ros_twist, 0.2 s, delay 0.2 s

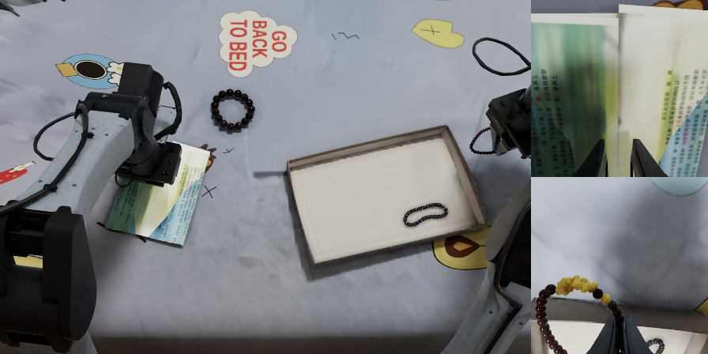R 405 -391 122, 2 0 -100, -94 -35 -2, 6. L 380 183 71, 13 -2 -99, -19 -98 -1, 17. Camera -1 2 873, 43 -1 -91, 0 -100 0

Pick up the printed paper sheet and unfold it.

right_twist: {linear: {x: 0.008, y: -0.005, z: -0.107}, angular: {x: -0.02, y: -0.03, z: 0.00}}
right_gripper: {position: 0.000}
left_twist: {linear: {x: -0.002, y: -0.001, z: -0.001}, angular: {x: 0.00, y: 0.00, z: 0.00}}
left_gripper: {position: 0.017}
